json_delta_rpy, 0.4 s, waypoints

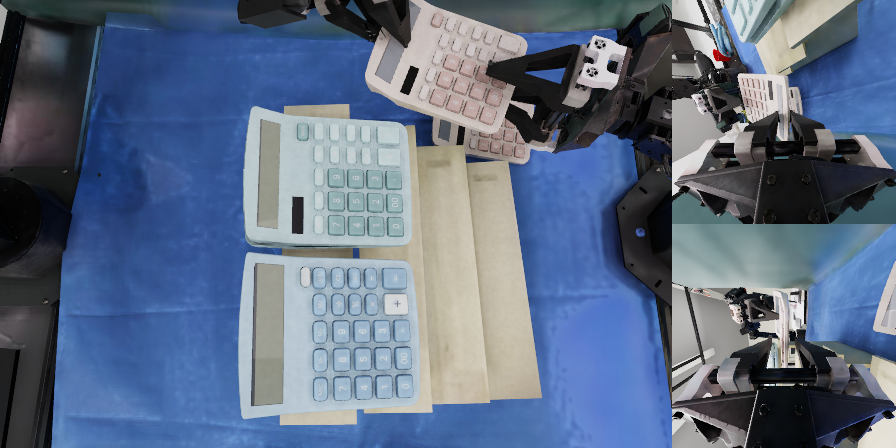R 127 -149 218, 35 94 -3, -2 -2 -100, 38. L 177 -36 232, -33 -51 -79, 29 75 -60, 16. Camera -142 5 680, 24 4 -97, 1 -100 -4

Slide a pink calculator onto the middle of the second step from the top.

{"right": {"position": {"x": 3.7, "y": 1.6, "z": 1.3}, "rotation": {"roll": 0.2, "pitch": 0.2, "yaw": -0.4}}, "left": {"position": {"x": 0.1, "y": -0.1, "z": 0.0}, "grip": 0.00}}
